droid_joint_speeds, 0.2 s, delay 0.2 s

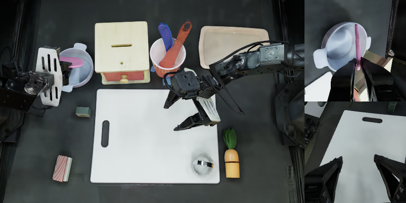R joints -11 -4 44 79 31 -92, -37 -61 124, -40 67 -62, 91 36 -19, 57. L joints -9 -13 53 -131 -62 -31, 112 227 96, 65 -9 -75, 75 -9 66, 5. Camera -192 -12 826, 27 1 -96, 1 -100 0

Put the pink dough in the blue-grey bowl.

[-0.05, 0.02, -0.02, 0.04, 0.13, -0.41, 0.08, 0.02, 0.10, 0.05, 0.08, 0.10, -0.14, 1.00]
